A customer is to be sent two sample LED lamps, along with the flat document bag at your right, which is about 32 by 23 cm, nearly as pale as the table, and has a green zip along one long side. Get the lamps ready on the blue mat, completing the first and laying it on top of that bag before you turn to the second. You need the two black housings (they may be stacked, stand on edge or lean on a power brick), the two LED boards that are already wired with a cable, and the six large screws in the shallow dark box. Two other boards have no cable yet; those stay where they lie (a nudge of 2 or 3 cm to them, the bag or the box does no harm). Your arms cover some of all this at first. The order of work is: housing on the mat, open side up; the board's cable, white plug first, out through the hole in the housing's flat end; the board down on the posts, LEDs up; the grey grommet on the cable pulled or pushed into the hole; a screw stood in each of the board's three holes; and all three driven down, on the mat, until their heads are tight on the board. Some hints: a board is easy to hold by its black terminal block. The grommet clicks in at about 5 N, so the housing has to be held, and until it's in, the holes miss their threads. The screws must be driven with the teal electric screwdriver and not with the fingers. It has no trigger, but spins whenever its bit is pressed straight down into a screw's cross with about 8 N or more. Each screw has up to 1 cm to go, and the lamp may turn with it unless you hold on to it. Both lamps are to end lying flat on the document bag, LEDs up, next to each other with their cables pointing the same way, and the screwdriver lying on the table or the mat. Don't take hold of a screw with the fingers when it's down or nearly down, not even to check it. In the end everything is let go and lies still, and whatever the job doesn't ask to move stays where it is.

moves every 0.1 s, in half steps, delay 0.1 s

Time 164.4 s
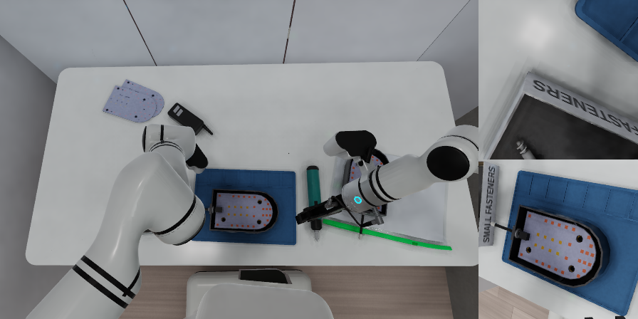C574 R527671265453587484584550520022e603577245 L436705280469593479555500417015e473590263

L500500500500500500495
L500500500500500500504
hold
hold
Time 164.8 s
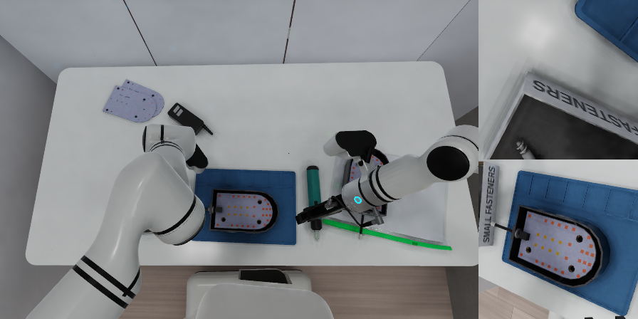C574 R527671265453587484584550520022e603577245 L436705280469593479555500417015e474589262

hold
L512472507
L521442513
L543434518509500486500
L557440513515500475500
L558452505519496473500e504392504
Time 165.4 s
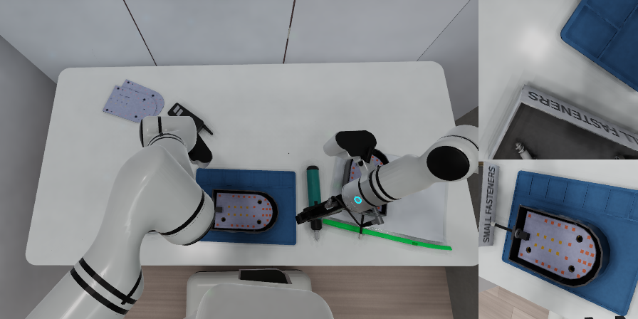C574 R527671265453587484584550520022e603577245 L443696281475595482554498416015e477579262

L562466503521496471500e481396511
L564474501522498467500
L560476501522496467500
L558478499519494469500
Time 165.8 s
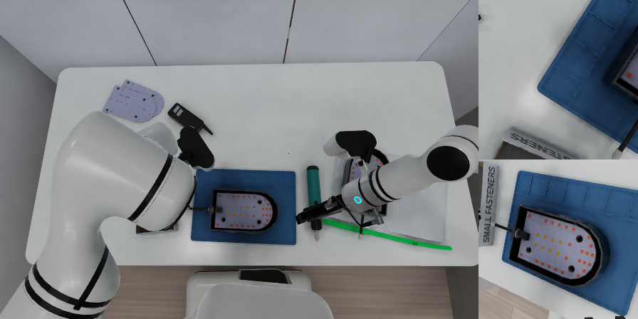C574 R527671265453587484584550520022e603577245 L456690282498600497553499415015e472561265

L554486501517494471500e358458543
L530490497511492480500
L527492481503492480500e472498509
L526494495507494484500e526506495
